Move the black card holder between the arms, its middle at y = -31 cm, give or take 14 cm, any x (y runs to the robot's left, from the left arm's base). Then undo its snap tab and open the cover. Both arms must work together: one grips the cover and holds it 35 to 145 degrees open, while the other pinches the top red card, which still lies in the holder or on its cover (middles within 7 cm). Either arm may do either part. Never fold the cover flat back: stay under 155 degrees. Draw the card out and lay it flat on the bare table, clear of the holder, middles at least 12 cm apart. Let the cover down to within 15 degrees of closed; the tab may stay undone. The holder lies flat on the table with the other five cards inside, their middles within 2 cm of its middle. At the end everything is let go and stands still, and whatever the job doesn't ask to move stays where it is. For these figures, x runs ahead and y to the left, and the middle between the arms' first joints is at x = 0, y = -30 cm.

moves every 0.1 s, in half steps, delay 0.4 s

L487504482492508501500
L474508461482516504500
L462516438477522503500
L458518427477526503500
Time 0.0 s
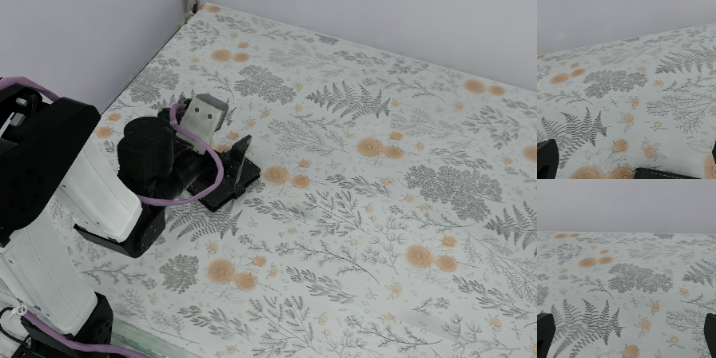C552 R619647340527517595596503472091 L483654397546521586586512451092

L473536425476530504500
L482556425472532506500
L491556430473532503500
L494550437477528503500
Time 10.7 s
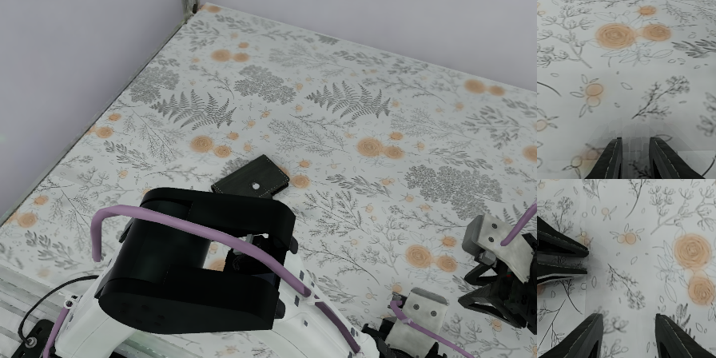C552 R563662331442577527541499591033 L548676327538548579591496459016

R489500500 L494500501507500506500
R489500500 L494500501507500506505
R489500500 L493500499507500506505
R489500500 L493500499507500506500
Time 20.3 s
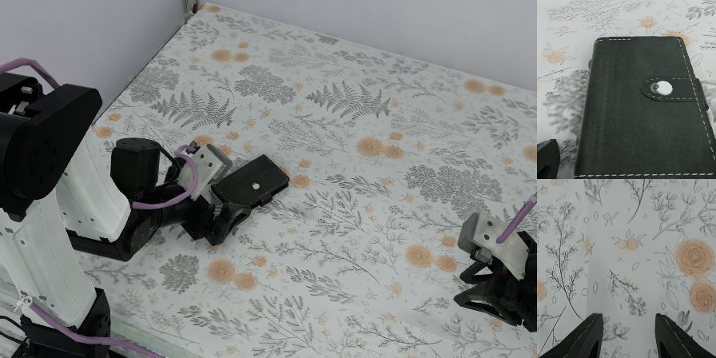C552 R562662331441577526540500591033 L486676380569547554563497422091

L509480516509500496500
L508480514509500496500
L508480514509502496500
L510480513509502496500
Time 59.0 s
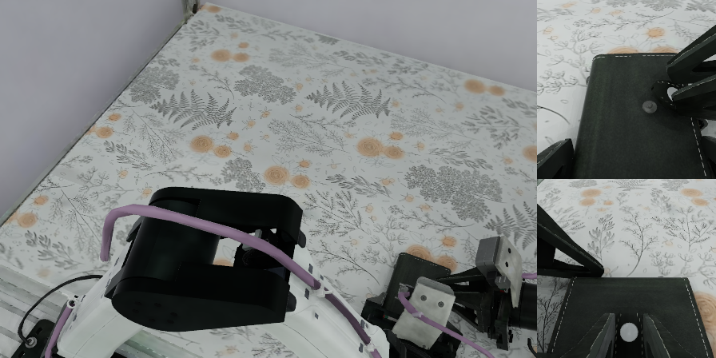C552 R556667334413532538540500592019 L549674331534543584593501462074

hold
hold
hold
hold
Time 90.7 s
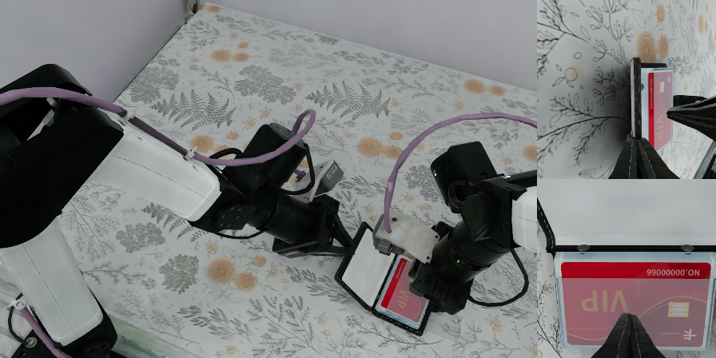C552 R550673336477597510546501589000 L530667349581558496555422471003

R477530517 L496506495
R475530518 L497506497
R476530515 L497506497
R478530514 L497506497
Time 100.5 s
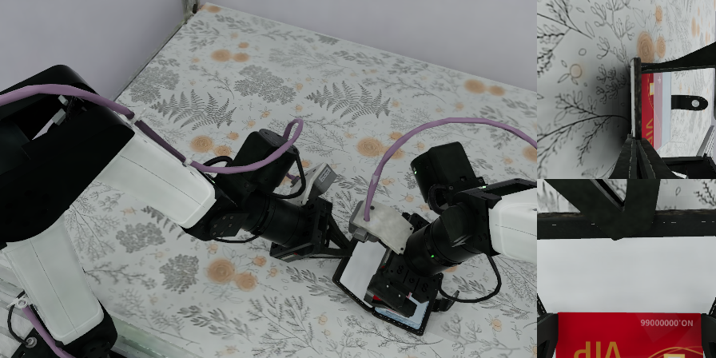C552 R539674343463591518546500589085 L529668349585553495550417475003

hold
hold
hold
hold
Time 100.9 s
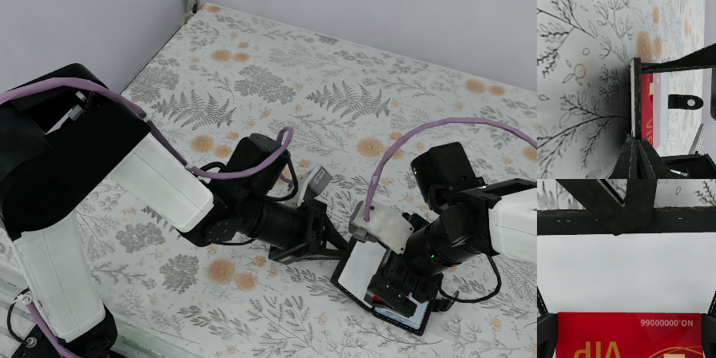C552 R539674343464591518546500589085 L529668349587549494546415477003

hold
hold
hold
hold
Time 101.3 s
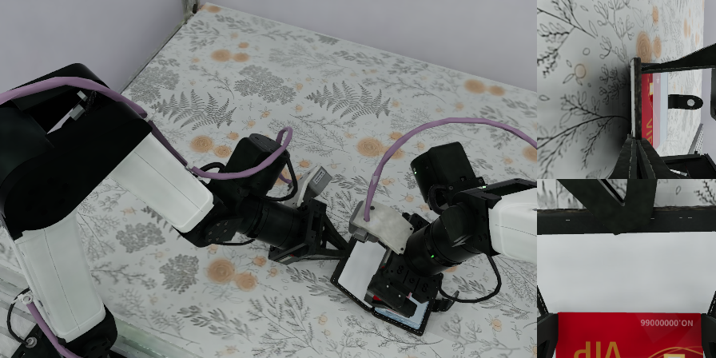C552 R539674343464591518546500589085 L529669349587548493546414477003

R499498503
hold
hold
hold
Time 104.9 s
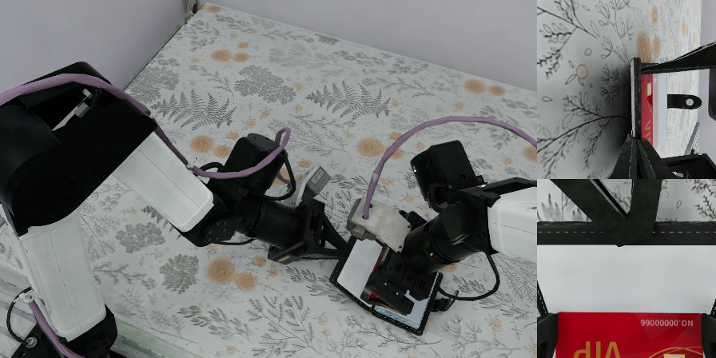C552 R538674343460590518545502589085 L528669349588546492543413479003

hold
hold
hold
hold
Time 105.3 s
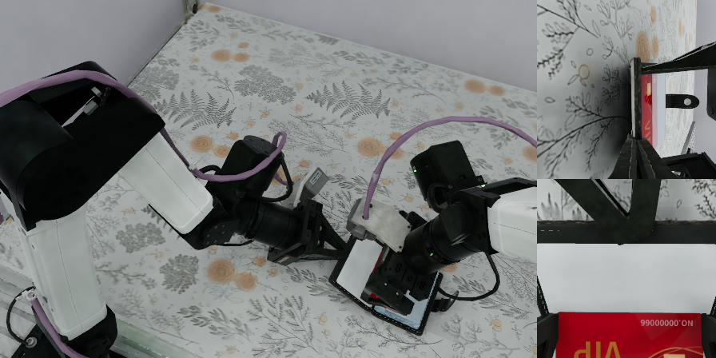C552 R538674343460590518545502589085 L528669349589545491542412479003

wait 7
R488486508505498506500
R477474517511496510500
R468466521514494516500
R457460526517490523500
R446450531521486528500
R435440536524484535500
R426432540527480541500
R418426543531478545500
R420426542531478545500
R420426542531480545500
R422428541530480543500
R422428541530480543500
R422428541530482542500
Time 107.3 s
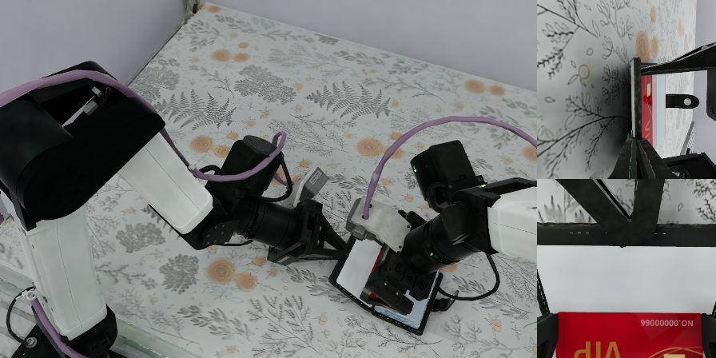C552 R537673343459589518544502590085 L528669349589545491542412479003

R424428541530482542500
R424430541530482542500
R424430541530482542500
R424430541530482542500
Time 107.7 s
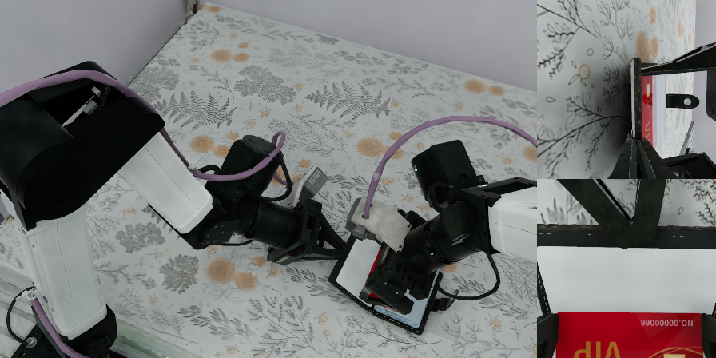C552 R537673343458589518543502590085 L528669349589545491542412479003

R424430541530482542500
R425430542530482542500
R427430542530482542500
R427430542529482540500
R427430542529482540500
R427430542529484540500
R427430542529484540500
R427430542529484540500
R427430542529484540500
R427430542529484540500
R427430542529484540500
R426430540529484540500
R500500500500500500500
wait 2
R496498502
R484488509506498508500
R473476519511496515500
R460464529516492521500
R447450539522490530500
R434438545529488535500
R423424554534484542500
R416416557536482545500
R408406563540480550500
R410406562540480550500
R410406562539480548500
R411406561539480548500 L504500498
R411408560539480548500 L504500498
R411408560539480548500 L504500498
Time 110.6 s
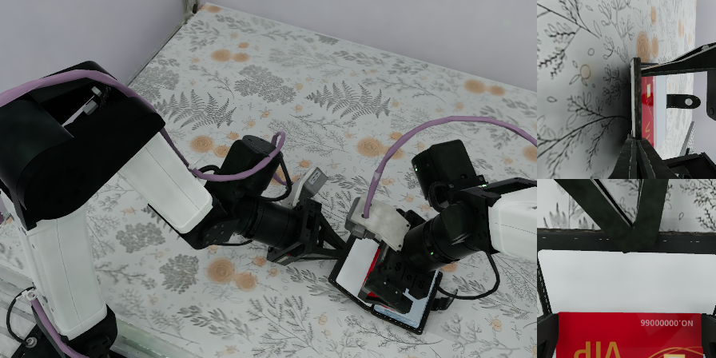C552 R536673344457588518542502591085 L528669349589545491542412480003

R411408560539480548500 L504500498
R412408559538480546500 L504500498
R412408559538482546500 L504500498
R412408559538482546500 L504500498
R412408559538482546500 L503500497
R414408558538482546500 L504500498
R414408558538482546500 L504500498
R414410558538482546500 L505500496
R414410558537482545500 L505500496
R414410558537482545500 L505500498
R416410557537482545500 L504500498
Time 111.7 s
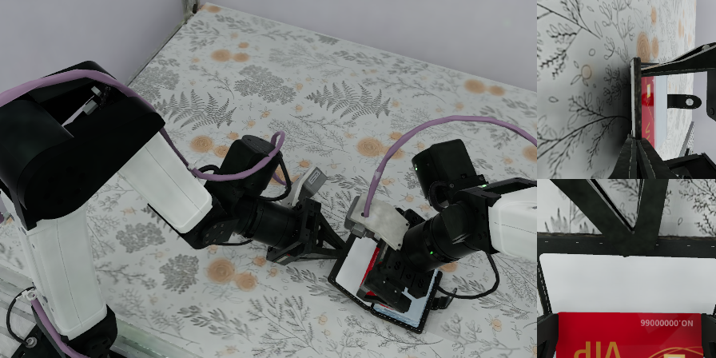C552 R536673344455587519542502591085 L528669350589545491542412480003

R416410557537482545500 L505500496
R416410557537482545500 L505500498
R416410557537482545500 L504500498
R416410557537482545500 L504500498
R416410557537482545500 L505500496
R416410557537482545500 L505500496
R416410557537482545500 L505500496
R418410556537482545500 L505500498
R418410556537482545500 L504500498
R500500500500500500500 L505500496
L505500496
L505500498
R496498502 L505500496
R483484512508496507500 L505500496
R469472523514494516500 L503500497
R457458532519492522500 L505500496
R444444542526488530500 L505500496
R438436547530486533500 L505500496
R429426552532486538500 L505500498
R428422554535484539500 L504500498
R424420556536484541500 L505500496
R424420556536484541500 L505500496
R426420555536484541500 L505500496
R426420555535484539500 L505500496
R426420555535484539500 L503500497
R426420555535484539500 L504500498
R426420555535484539500 L504500498
R426420555535484539500 L505500496
R426420555535484539500 L505500496
R426420555535484539500 L505500496
R426420555535484539500 L504500498
R426420555535484539500 L505500496
R426420555535484539500 L505500496
R426420555535484539500 L505500496
R500500500500500500500 L504500498
L505500496
L505500498
L505500498
R496500502 L505500496
R496502502 L505500498
R496502502 L505500496
R496502502 L505500498
R496502502 L504500498
R496502502 L505500496
R496502502 L503500497
R496502502 L505498496
R496502502 L505500498
R497502503 L504500498
R497502503 L505500498
L505498496
L505498496
L505498496
L505498498
L505498496
L504498498
R496500502501500502514 L504498498
R496498502501500502508 L505498496
R498498501501500502506 L505498496
R500498504 L505498496
R500498504 L500498500
R500498504 L496498502
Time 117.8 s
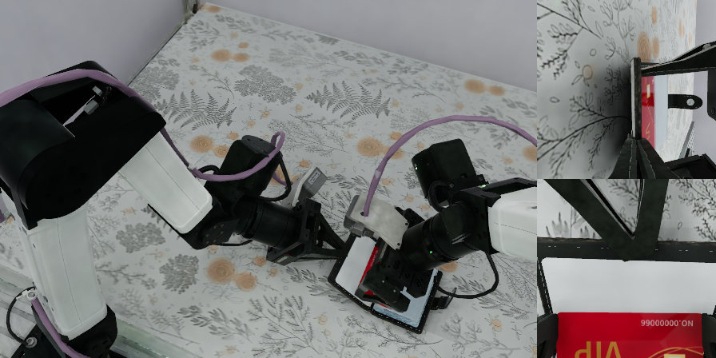C552 R535673344454587518542504591090 L528669350589545491542412479003

R500498504 L495498502
R500498504 L493498503
R500500504 L494498505
R500500504 L494498505
R502500504 L494500505
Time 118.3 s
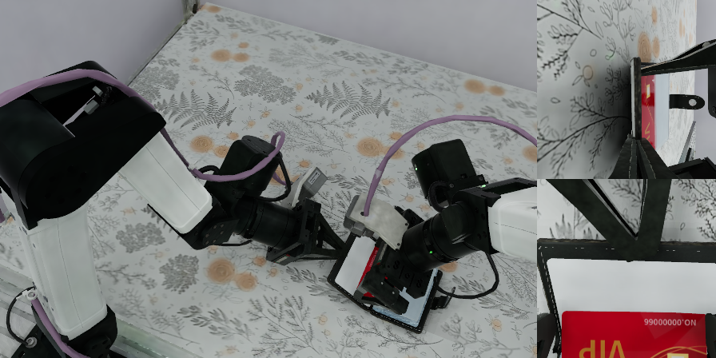C552 R535673344454587518542504591090 L528669350589545491542412478003

L495500502
L495500502
L495500502
R507504497 L495500502
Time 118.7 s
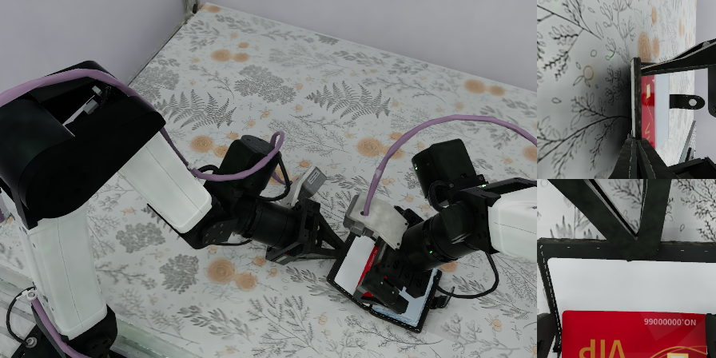C552 R535672344453587518542504591090 L528669350589545491542412478003

R511510486494500492500 L495500502
R514510483491500491500 L495500502
R514510483491500491500 L496500502
R514510483491500491500
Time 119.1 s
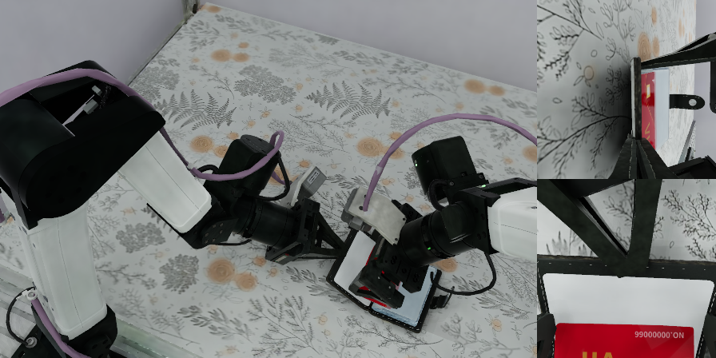C552 R533671347450584522542501591091 L528669350589544491542412478003

R514510483491500491500
R514510483491500491500
R514510483491502491500
R515512480491502491500
R515512480491502491500
R510490487494502492500
R504468494498502495500
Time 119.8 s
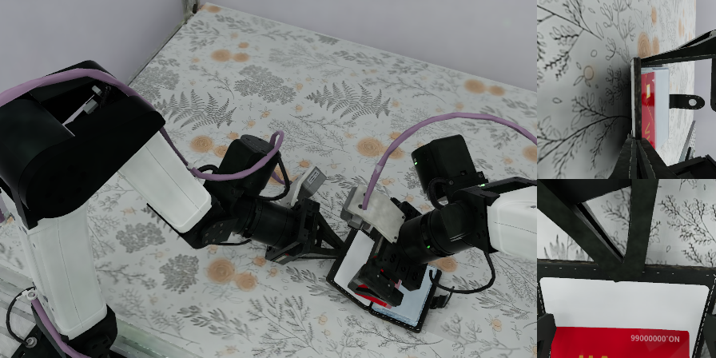C552 R533671347450584522541500591091 L528669350589544491542412478003

R511450486495506489500 L499500498
R521440478493508484500 L501500497
R526450471490508483500
R534456469489510481500 L503500497
R542466470489512481500 L505500498
R540488471489510481500 L504500498
R534502474491510484500 L504500500
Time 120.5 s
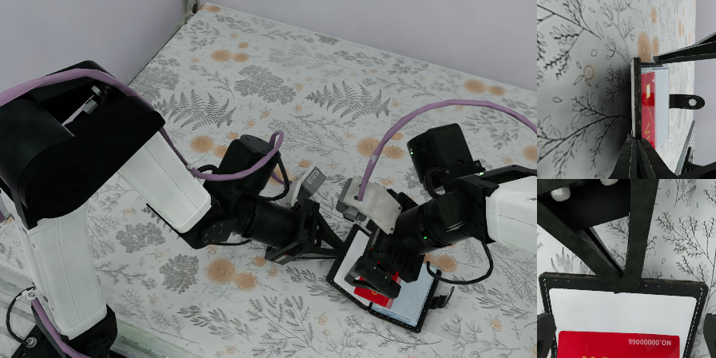C552 R532666347452585521540500592091 L527669350589544491542412478003

R529508481494508487500 L504500498
R525510482495508489500 L504500498
R524516480495508489500 L504500498
R524522480493508490500 L504500498
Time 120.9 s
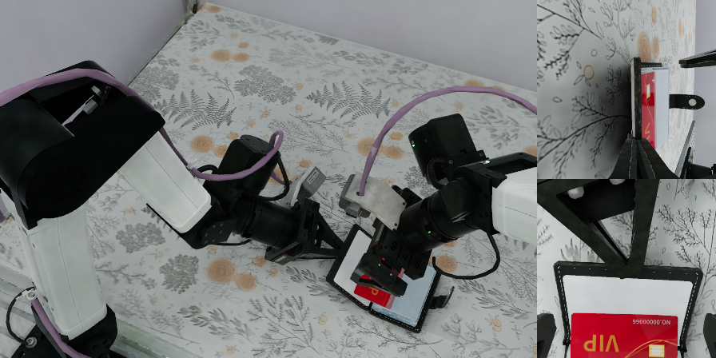C552 R534664346455587520541500591091 L527669350589544491542412478003

R525528478493508490500 L504500498
R524534476491508491500 L504500498
R524532476491508491500 L504500498
R524526476491508491500 L504500498
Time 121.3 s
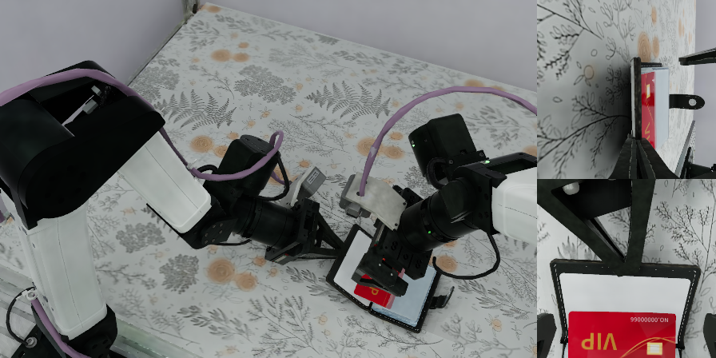C552 R534664347456587521541499591091 L527669350589544491542412478003

R525524478491508491500 L504498498
R524522476491508489500 L504498498
R524522476489508490500 L504498498
R524522476489508490500 L504498498
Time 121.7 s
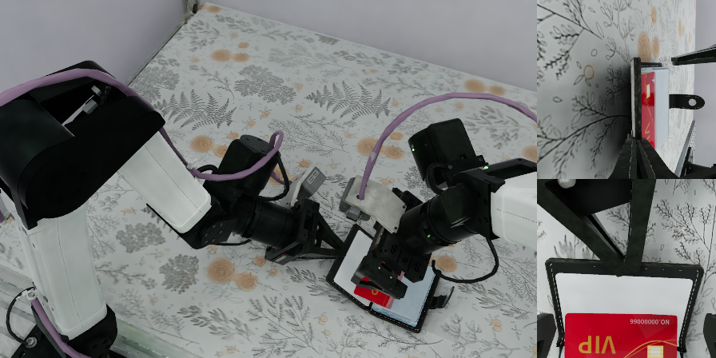C552 R534666347456587522541498591091 L527669350589544491542412478003

R524522476489508490500 L504498498
R526522475489508490500 L504498498
R526522475489508490500
R524522476489508490500
R524522476489508490500
R524522476489508490500
R524522476489508490500
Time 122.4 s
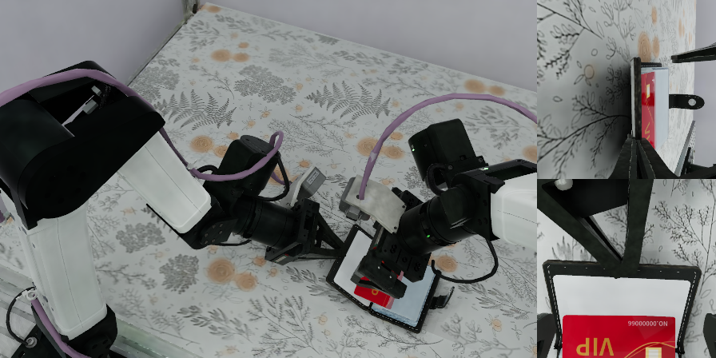C552 R534666347455587522542498591091 L527669350589545491542412479003

R524522476489508490500
R524520474489506490500
R519516478492504493500
R513508485493504494500
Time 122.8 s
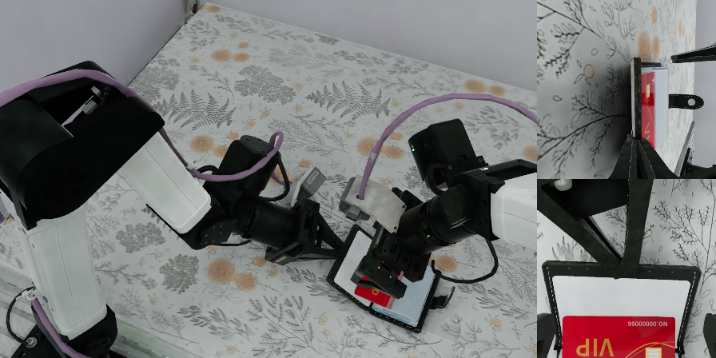C552 R534666347456587522542498591091 L528669350589545492542412479003

R509502491
R508498494
R506498493
R506498493
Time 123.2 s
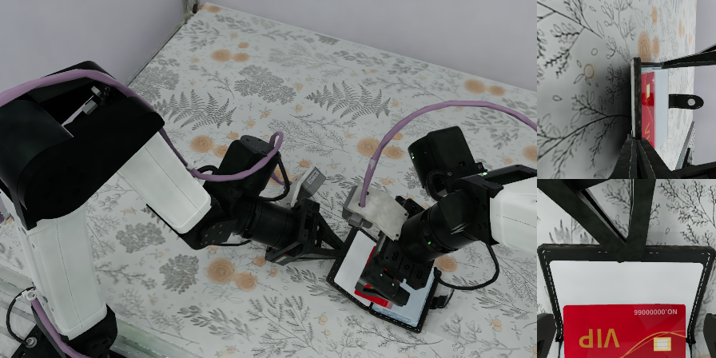C552 R536669345459589520544500590091 L528669350589545492542412479003

R506496493
R506498493
R506496493
R506496493
R506496493
R506496493
R506496493
R505496496
R505496496
R504496498
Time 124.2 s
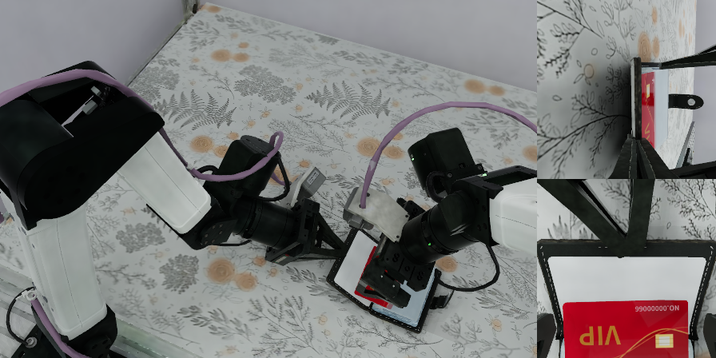C552 R536669344460589520544500590091 L528669350589545491542412479003

R504496498
R504496498
R504496498
R504496498
R504496498
R504496498
R503494501
R503494501
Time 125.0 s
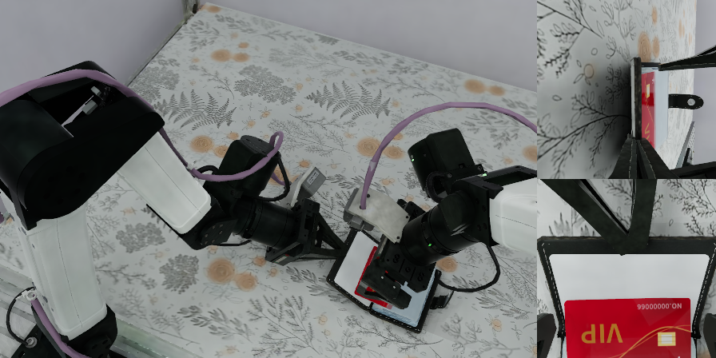C552 R536669344460590519545501590091 L528669350589545491542412479003

R503494501
R501494502
R501494502
R501494502
R501494502
R501494502
R501494502
R501494502
R501494502
R501494502
R501494502
R501494502
R501494502
R501494502
R501496502
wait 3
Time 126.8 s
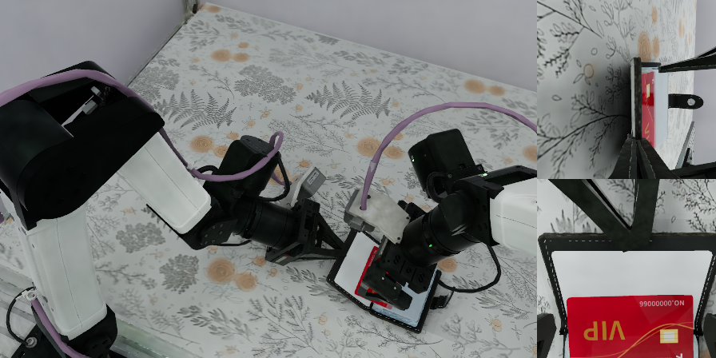C552 R537669344461590519545501589091 L528669350589545491542412479003

hold
R500504500500498500500 L504500500
R500508500 L506500499
R500514500 L508500499
R499518498 L511500495
R499518498 L510500498
R499518498 L508500499
R499516503 L506500499
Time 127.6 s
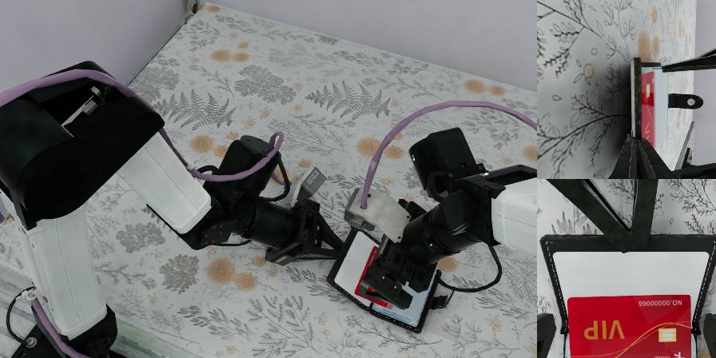C552 R537668344461590519545501589091 L528669350589545491542412480003

R499514503 L506500499
R499512503 L506500499
R498514501 L506500499
R498514501 L506500499
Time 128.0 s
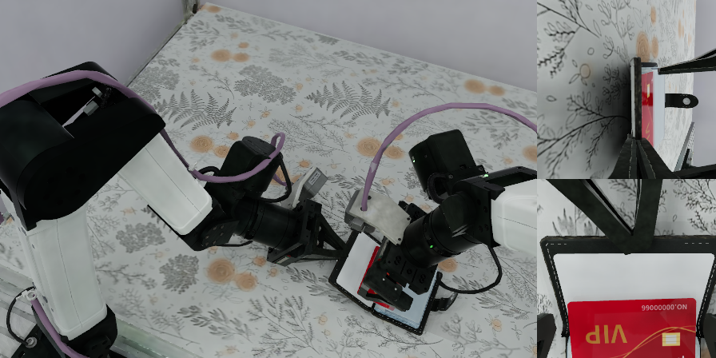C552 R537669343461590519545501589091 L528669349589545492542412480003

R498514501 L506500499
R498512501 L506500499
R497512499 L506500499
R498514501 L506500499
R498514501 L506500499
R500514500 L506500499
R500514500 L506500499
R500514500 L506500499
R500514500 L506500499
R500516500 L506500499
R500520500 L506500499
R500524500 L506500499
R500524500 L506500499
R500524500 L506500499
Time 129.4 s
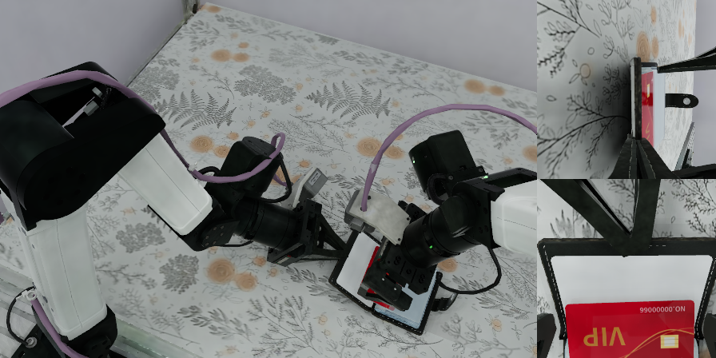C552 R537669344460590520545500589091 L528669349589545492542412480003

R500522500 L506500499
R502522499 L506500499
R501520497 L506500499
R501520497 L506500499
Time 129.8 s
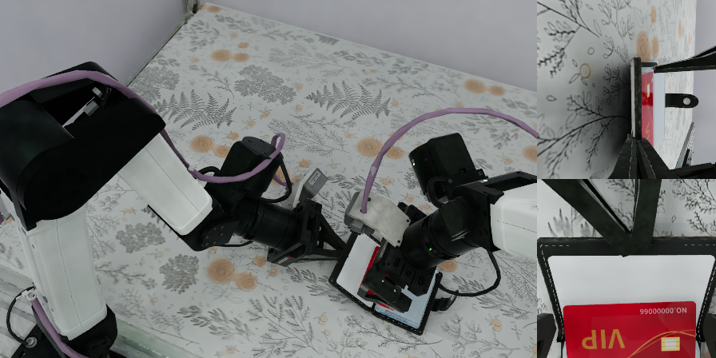C552 R537670344460589520545499589091 L528669349589545492542412480003

R501520497 L506500499
R501520497 L506500499
R501520497 L506500499
R501520497 L506500499
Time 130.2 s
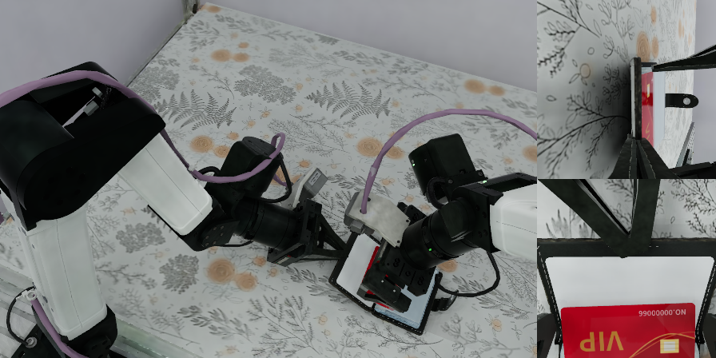C552 R536670344460589521545499590091 L528669349589545492542412480003

R501518497 L506500499
R501512497 L506500499
R502510499 L506500499
R501510497 L506500499
R502508499 L506500499
R499508498 L506500499
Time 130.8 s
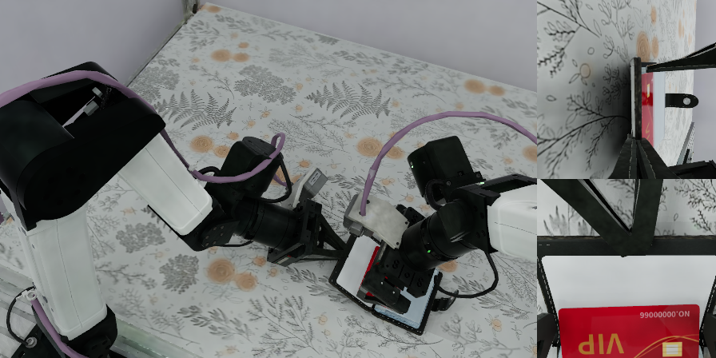C552 R537672344460590520544500590091 L528669349589545492542412480003

R500508500 L506500499
R500506500 L506500499
R500508500 L506500499
R500506500 L506500499
R500506500 L506500499
R500506500 L506500499
R499506498 L506500499
R500506500 L506500499
R500504500 L506500499
L506500499
L506500499
L506500499
L506500499
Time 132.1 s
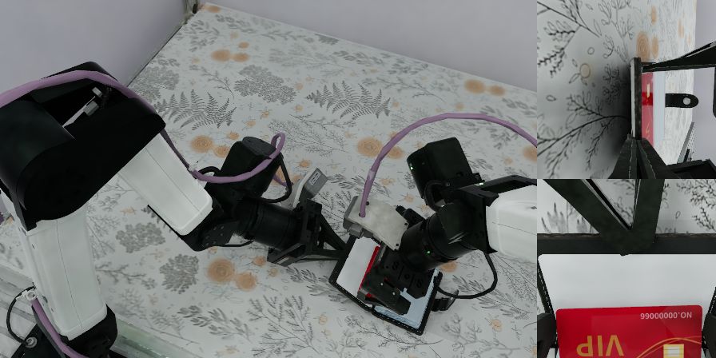C552 R537672344461590519544500590091 L528669349589545492542412480003

R500504500 L506500499
L504500500
L504500500
L506500499
L506500499
L506500499
L504500500
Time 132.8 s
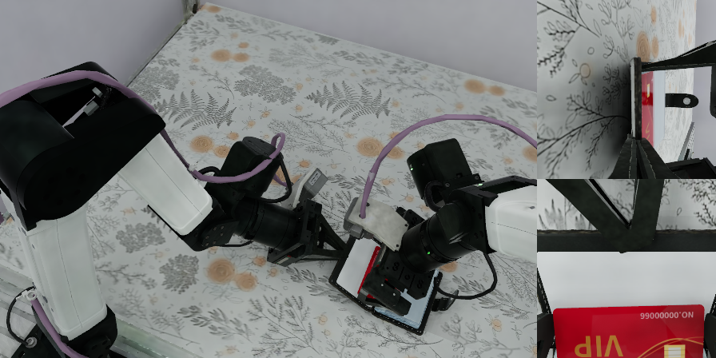C552 R537673344461590519544501590091 L528669349589545492542412480003

L506500499
L506500499
L506500499
L506500499
L504500500
L504500500
L506500499
L506500499
L504500500
R500500500500500500495 L504500500
R500500500500500500495 L504500500
R500500500500500500494 L506500499
R500498500500500500494 L504500500
R500500500500500500495 L504500500
R500500500500500500494 L504500500
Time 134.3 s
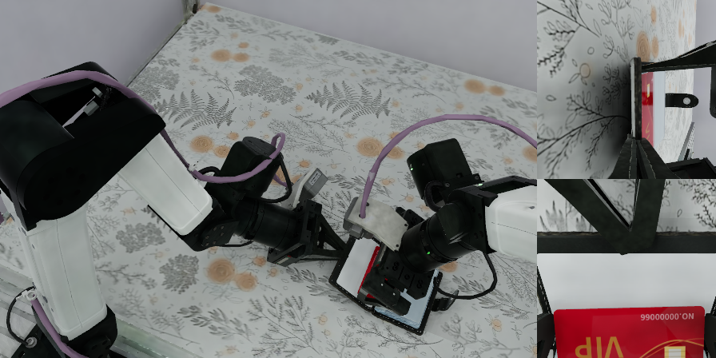C552 R537673344460590519544501590087 L528669349589545492542412480003

R500498500500500500507 L506500499
L506500499
L504500500
L504500500
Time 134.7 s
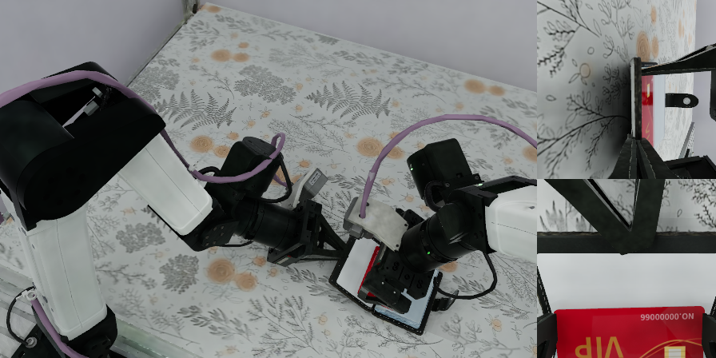C552 R537673344460590519544501590085 L528669349589545492542412480003

L504500500
L504500500
L506500499
L504500500
L506500499
L504500500
L504500500
L504500500
L504500500
L504500500
L504500500
R495496502500504504500 L504500500
R490492507499508507500 L504500500
R483488510501506513500 L504500500
R474482516505506515500 L506500499
R468476521507504521500 L506500499
R459468527511502524500 L504500500
R456464529511500526500 L504500500
R453462532515500528500 L504500500
R456462533514500527500 L504500500
R456462533516500526500 L504500500
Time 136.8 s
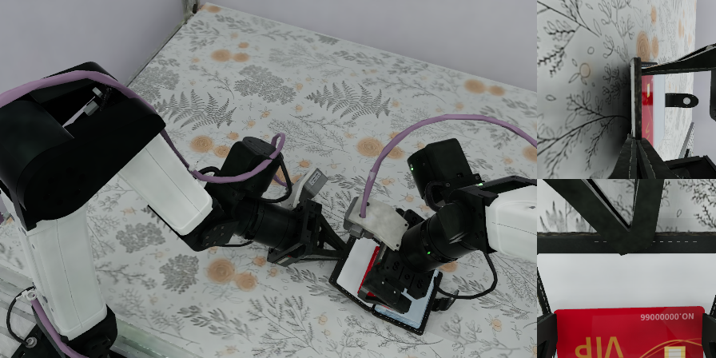C552 R537673344459590519544501590085 L528669349589545492542412480003

R456462533516500526500 L504500500
R455464531515498524500 L504500500
R455464531515498524500 L504500500504504500498
R460466529513498520500 L504500500506504499498
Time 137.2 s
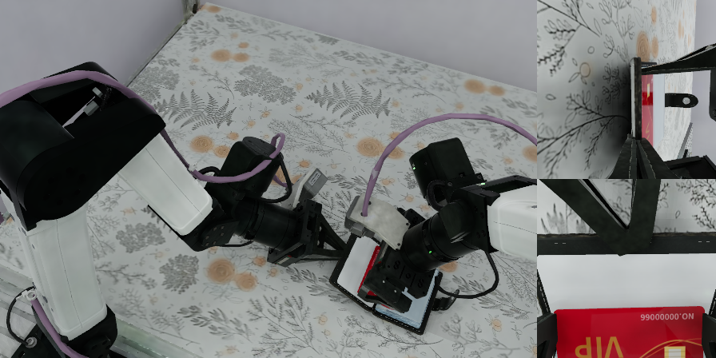C552 R537673344459589519544502590085 L528669349589545492542411481003

R474476520510500513500 L504500500504504500498
R481480515508500507500 L504500500
R484482514507502506500 L504500500
R485484511504502505500 L504500500
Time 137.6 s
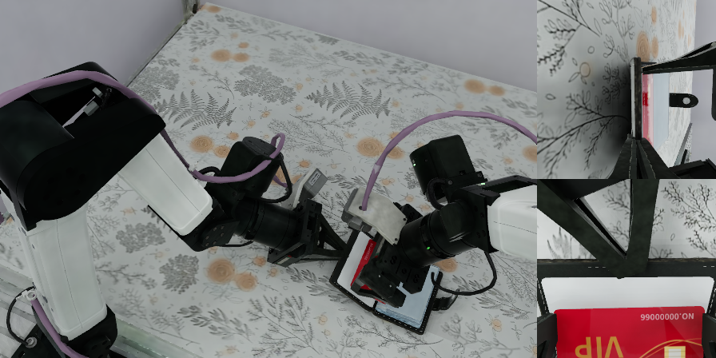C552 R533670346452585521544502590085 L528669349589545492542411481003

R487484510504502505500 L504500500
R487484510504502505500 L504500500
R487486510504502505500 L504500500
R487486510504502505500 L504500500
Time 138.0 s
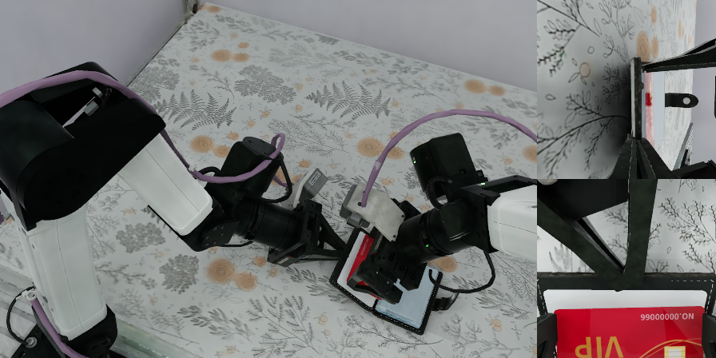C552 R533670347450584522543502590085 L528669349589545492542412481003

R487486510506502504500 L504500500
R487486510506502504500 L504500500
R487486510506500504500 L504500500
R488486508 L504500500
R488486508 L504500500
R488486508 L504500500
R488486508 L504500500
R488486508 L504500500
R488486508 L504500500
R488486508 L504500500
R490488507 L504500500
R491490504 L504500500
R491490504 L504500500
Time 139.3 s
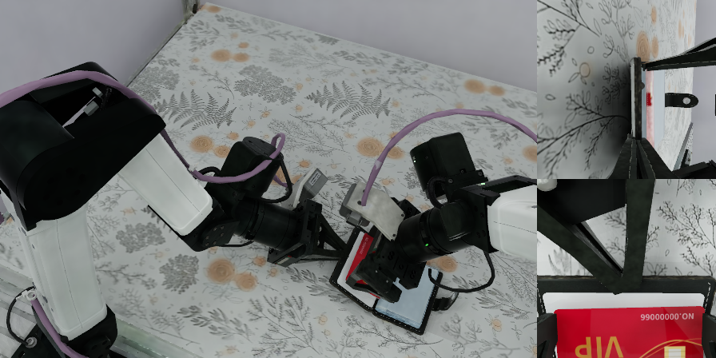C552 R532670347450584523543501590085 L528669349589545492542412481003

R493490503 L504500500
R492490501 L504500500
R492490501 L504500500
R492490501 L504500500
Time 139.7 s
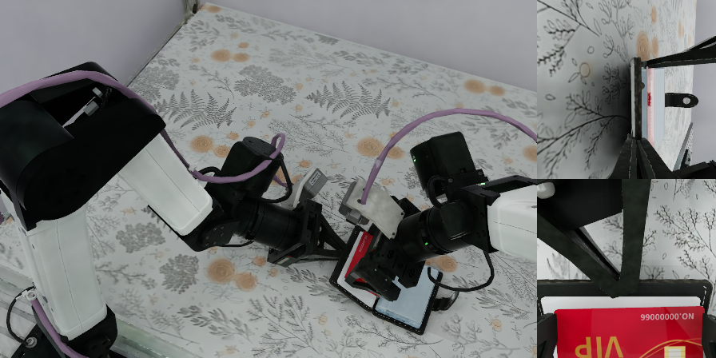C552 R532669348450583524544501590085 L528669349589545492542412481003

R492490501 L504500500
R492490501 L504500500
R493490503 L504500500
R495492504 L504500500
R498492505 L504500500
R500492504 L504500500
R500492504 L504500500
R500492504 L504500500
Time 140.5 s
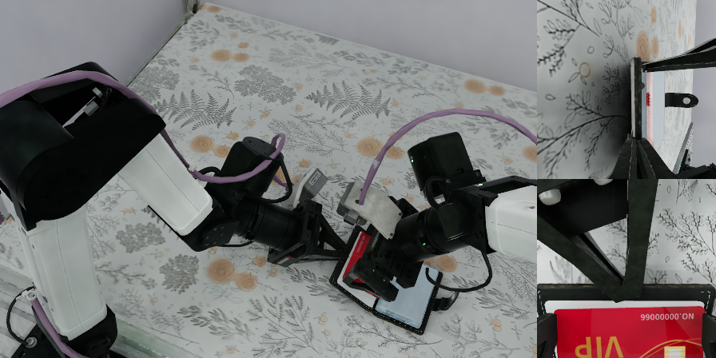C552 R531669347449583523544501590085 L528669349589545492542412481003

R500492504 L504500500
R500466500501502497500 L504500500
R501438497 L504500500
R517414488498502490500 L504500500
R537404479494502483500 L504500500
R541428475491502480500 L504500500
R565462460486502478500 L503498501503502503498
R586490448483502477500 L502496499504500505498
R601500442482500475500 L500496500503500507498
